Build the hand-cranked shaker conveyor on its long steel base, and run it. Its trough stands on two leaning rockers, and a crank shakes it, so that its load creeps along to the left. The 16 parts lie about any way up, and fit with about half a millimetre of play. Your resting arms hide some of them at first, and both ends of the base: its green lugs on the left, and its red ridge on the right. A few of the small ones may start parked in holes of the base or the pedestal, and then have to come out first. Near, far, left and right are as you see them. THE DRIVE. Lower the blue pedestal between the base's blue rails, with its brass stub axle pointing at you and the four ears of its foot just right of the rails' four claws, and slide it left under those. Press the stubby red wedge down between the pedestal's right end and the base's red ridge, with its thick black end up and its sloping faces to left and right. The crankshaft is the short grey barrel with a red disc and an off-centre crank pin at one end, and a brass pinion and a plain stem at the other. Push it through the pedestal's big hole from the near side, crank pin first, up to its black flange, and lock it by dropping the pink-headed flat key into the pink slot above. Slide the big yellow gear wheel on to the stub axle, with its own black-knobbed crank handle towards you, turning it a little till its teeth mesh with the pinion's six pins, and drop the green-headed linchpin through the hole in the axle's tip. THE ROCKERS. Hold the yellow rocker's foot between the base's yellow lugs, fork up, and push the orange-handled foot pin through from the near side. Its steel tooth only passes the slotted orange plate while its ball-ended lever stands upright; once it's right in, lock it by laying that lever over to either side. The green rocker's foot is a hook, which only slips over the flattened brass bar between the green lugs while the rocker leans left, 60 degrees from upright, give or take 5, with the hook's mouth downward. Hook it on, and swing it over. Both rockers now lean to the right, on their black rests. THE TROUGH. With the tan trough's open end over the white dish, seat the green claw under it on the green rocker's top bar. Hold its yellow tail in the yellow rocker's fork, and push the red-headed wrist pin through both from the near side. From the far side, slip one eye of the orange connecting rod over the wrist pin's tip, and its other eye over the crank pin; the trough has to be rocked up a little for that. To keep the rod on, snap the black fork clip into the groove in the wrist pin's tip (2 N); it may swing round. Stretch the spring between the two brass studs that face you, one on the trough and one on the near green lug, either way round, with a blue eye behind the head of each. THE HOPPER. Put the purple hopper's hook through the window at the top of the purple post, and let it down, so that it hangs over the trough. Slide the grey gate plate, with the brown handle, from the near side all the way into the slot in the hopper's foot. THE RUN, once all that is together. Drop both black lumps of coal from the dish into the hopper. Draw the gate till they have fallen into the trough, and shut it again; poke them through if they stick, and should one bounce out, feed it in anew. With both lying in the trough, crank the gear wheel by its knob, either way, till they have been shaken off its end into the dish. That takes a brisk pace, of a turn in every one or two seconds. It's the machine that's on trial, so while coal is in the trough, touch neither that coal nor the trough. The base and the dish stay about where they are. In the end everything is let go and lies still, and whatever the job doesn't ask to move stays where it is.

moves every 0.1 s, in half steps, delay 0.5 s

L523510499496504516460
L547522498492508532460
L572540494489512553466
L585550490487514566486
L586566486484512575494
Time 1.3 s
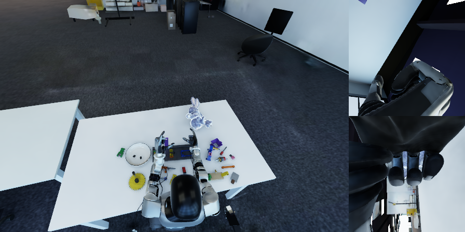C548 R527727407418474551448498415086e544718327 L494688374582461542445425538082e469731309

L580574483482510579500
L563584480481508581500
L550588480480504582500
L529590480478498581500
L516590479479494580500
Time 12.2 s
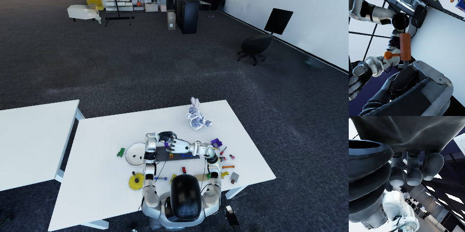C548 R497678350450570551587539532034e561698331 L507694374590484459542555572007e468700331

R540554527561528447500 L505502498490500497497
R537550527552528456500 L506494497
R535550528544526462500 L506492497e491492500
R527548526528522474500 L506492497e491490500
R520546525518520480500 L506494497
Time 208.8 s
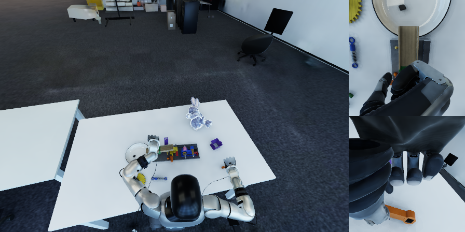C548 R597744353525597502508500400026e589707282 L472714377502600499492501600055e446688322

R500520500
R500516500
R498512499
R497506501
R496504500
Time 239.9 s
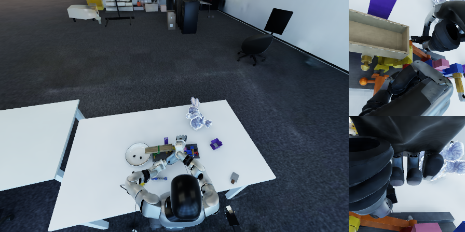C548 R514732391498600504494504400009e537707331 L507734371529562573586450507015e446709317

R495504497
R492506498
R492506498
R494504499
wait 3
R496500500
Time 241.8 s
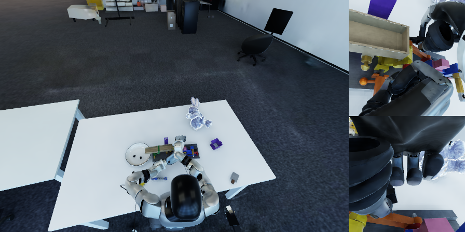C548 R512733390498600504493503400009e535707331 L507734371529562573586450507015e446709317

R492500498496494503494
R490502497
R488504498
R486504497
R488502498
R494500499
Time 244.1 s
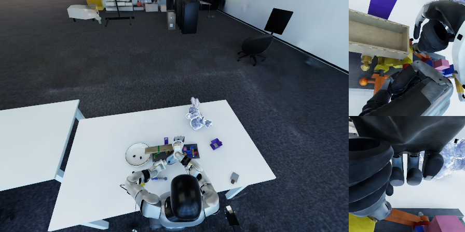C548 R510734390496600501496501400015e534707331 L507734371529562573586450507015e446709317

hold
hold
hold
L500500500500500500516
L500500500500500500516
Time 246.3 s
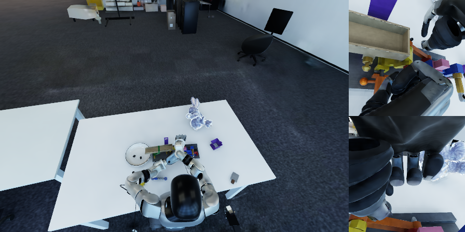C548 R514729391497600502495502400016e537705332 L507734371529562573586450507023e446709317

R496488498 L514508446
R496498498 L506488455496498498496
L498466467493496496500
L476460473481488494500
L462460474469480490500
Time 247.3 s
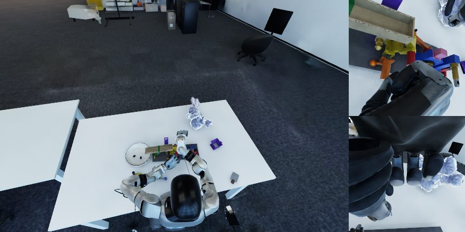C548 R515719392497600502496502400016e539699334 L502730362523567570584450520023e440705311

L433544427424464465500
L445536426428462460500
L452530430434462459500
L467522443446466461500
L475518454458468465500
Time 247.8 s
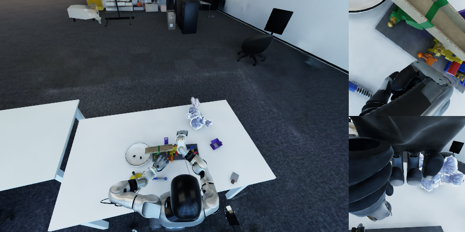C548 R514719391496600502496502400016e539699334 L482736352518593533565464567023e432693299

L486520467470474472500
L491524470475480479500
L495520479482488488500
L497514485489494494500
L497510489495498497500
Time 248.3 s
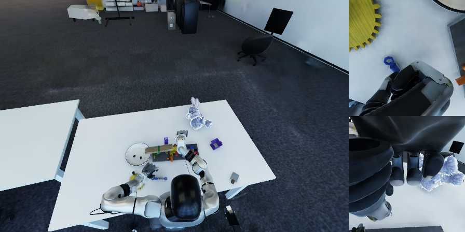C548 R514719391496600502496502400016e539699334 L471741339539592499536485592023e430684290

L499508490
L499508490
L498508492
L499506493
L497504496
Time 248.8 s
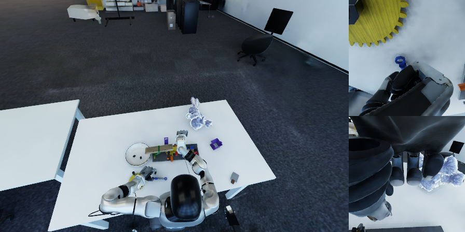C548 R514719391496600502496502400016e539699334 L470743337547588495527491596023e430683289

L499502497
hold
hold
hold
L503506499
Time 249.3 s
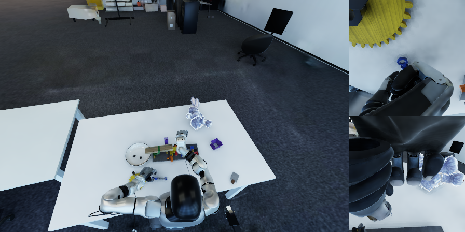C548 R514719391496600502496502400016e538699334 L470744336548588494527492596023e430683289

L507510499497500501500
L508514498
L507514499
L510514499
L510514499
L508516498
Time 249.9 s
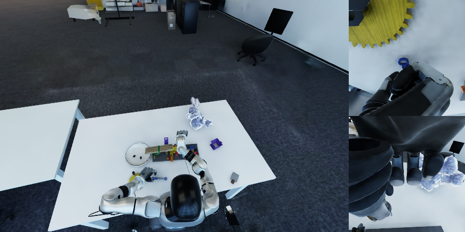C548 R514719391496600502496502400016e538699334 L471745335548587493526493596023e430685290

L508514498
L510514499
L504510500
L503506499
L500500500
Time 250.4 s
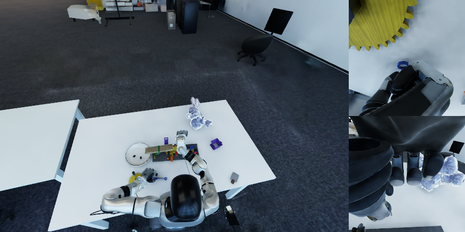C548 R514719391496600502496502400016e538699334 L472748335548587492526494596023e430687291

hold
hold
hold
L500502500500500500495
L502502501497500501495
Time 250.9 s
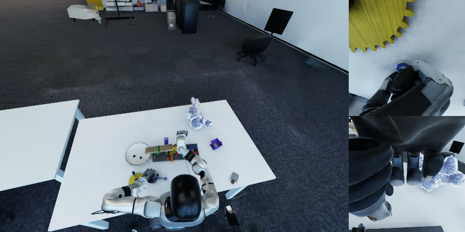C548 R514719391496600502496502400016e538699334 L473749335548587492527494596023e430689291

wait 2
L502500501500500500483
L502500501500500500483
L502500501500500500489
L500500500500500500489
L501500498500500500489
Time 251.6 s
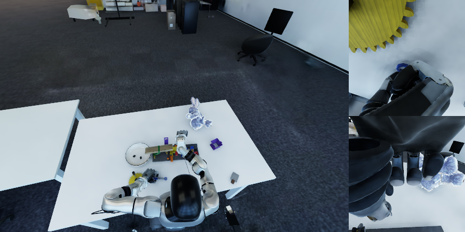C548 R514719391496600502496502400016e538699334 L473750335547588492527495596017e430689291

L501486498
L501474498
L502454501
L504442502
L506456501
L508478498
L507494499
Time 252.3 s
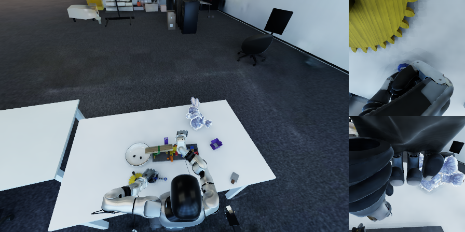C548 R514719391496600502496502400016e538699334 L473748335547588491526495596014e430688291

L503496499
hold
hold
hold
hold
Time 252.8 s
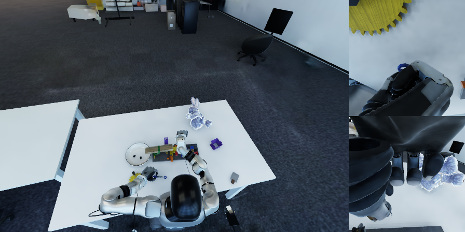C548 R514719391496600502496502400016e538699334 L473741335547588492526495596014e431682289

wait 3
R483478493496494511500 L507500492501518507490
R467458486494486524500 L512500482499536513490
R440444472488476543500 L522492476505560523490
R426444464484472558500 L526484473510572528490
R418452457483470568500 L531474476516580529490
R416460454483470573500 L533468477520584529490
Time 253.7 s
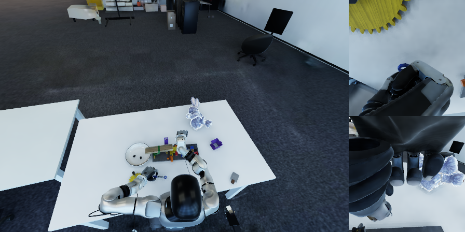C548 R514718391495600501496501400016e539699334 L474741334547588491528495596014e431682289

R423472453483474577500 L533466482526584532490
R433478456482480579500 L529468484527582533490
R451484461479488580500 L524472490531578535490
R460486464479492580500 L519474490533578536490
R477492471477498574500 L508480498537574541490
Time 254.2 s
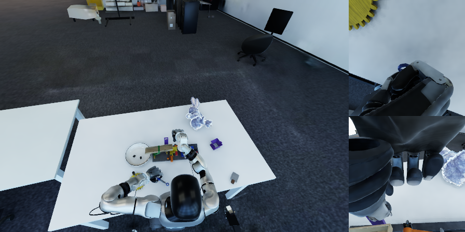C548 R499708384457590487516493402016e538699334 L481736329522595480573497568014e431682291

R488496475479502571500 L502484505538572544490
R500498484482504558500 L495492518540566547490
R503500486486504550500 L489498528543562551490
R506500489493504537500 L481504547545556555490
R504502489496502532500 L478506556549552557490
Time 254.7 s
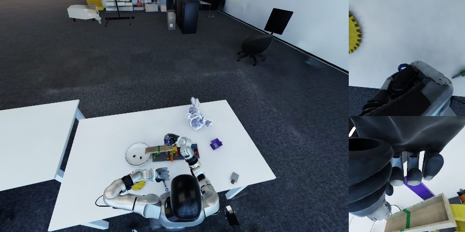C548 R488707376418548469530490405016e537711330 L487729326489599500598510514014e432684299

R500498491499500518500 L477512572550546559490
R496496491501498510500 L476516585553542561490
R495496493 L481522597557536563490
R495498493 L481524604561532563490
R493498492 L487526598561528559490
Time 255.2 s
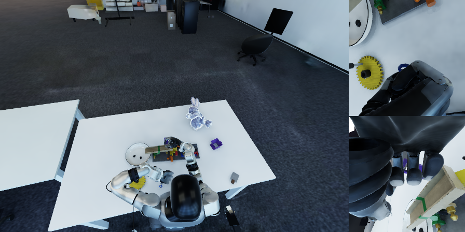C548 R489709374405514471528489405016e535721324 L486729332466583543585547476014e437687311

R493500492 L491524591560522553490
R495500493 L493516574545516539490
R496500495 L497508564533510527490
R497500496 L496500553519504515490
L498498545512502507490
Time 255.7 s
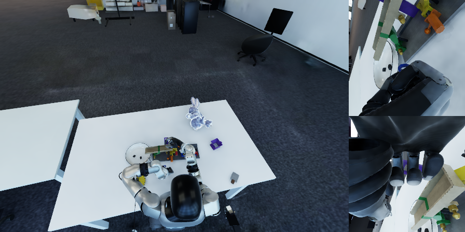C548 R489708374405510471528490404016e535722322 L483735350457541581548586482014e446692322

L499492531508500502490e508480507
L503490520507500499490e506482506
L504492509
L504496505
L503494506
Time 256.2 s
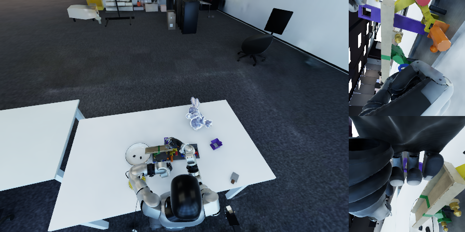C548 R489708373405509471529491405016e535723322 L482739361459516590530595497014e452697326

L502492508
L503494506
L503494504
L501496503
hold
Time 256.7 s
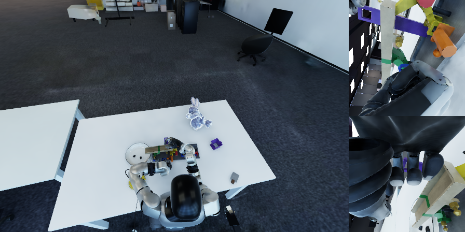C548 R489708373405509471529491405016e535723322 L482738363458515590530595498014e452695326

hold
hold
hold
L503498506498502499490
L503498511499502497490
L501498510
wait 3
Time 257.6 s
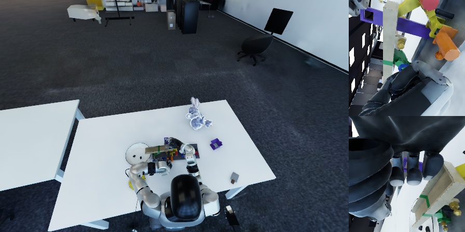C548 R489708373405509471529491405016e535723322 L483738364459514590530595499014e453695326

hold
L498500504
L499500506
L498500512
L498500515
